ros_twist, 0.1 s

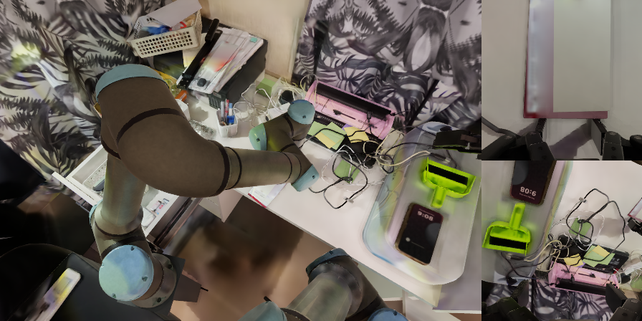R 373 -362 416, 49 2 -87, 2 100 3, 87. L 495 -42 9, 0 0 -100, 42 91 0, 54. Camera -10 20 873, 49 11 -87, 22 -98 0

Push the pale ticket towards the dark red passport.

right_twist: {linear: {x: 0.000, y: 0.000, z: 0.000}, angular: {x: 0.00, y: 0.00, z: 0.00}}
right_gripper: {position: 0.087}
left_twist: {linear: {x: -0.050, y: -0.013, z: 0.000}, angular: {x: -0.01, y: -0.01, z: -0.32}}
left_gripper: {position: 0.054}
